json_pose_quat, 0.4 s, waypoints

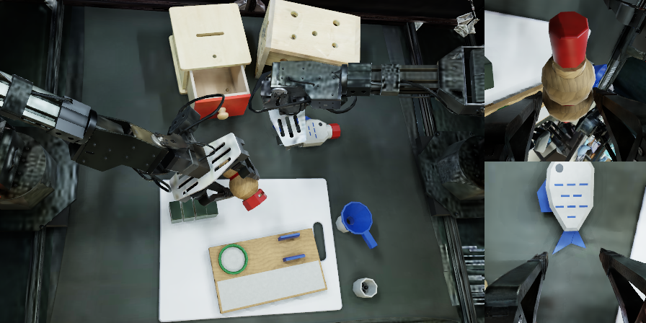R 94 -50 65, 2 -32 -95, -99 -13 2, 56. L -46 61 129, 2 -72 -69, 33 -65 69, 52. Camera -252 200 863, 32 -18 -93, -6 -98 17
{"right": {"position": [0.094, -0.050, 0.065], "rotation": [0.115, 0.742, -0.650, 0.116], "gripper": 0.056}, "left": {"position": [-0.046, 0.061, 0.129], "rotation": [0.390, 0.906, 0.157, -0.059], "gripper": 0.052}}

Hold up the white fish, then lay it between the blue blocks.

{"right": {"position": [0.094, -0.053, 0.065], "rotation": [0.120, 0.738, -0.654, 0.116], "gripper": 0.054}, "left": {"position": [-0.064, 0.073, 0.124], "rotation": [0.354, 0.932, 0.034, 0.071], "gripper": 0.039}}
